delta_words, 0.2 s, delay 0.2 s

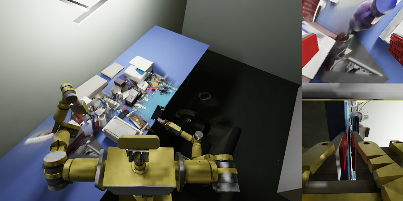R 81 1308 704, -83 -1 55, 1 -100 -1, 6. L -468 1086 601, 0 100 1, 100 0 0, 83. Camera 1312, 1 82 57, 100 -1 0

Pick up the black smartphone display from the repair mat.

R right 1 up 5 close 6 L right 0 tipaway 0
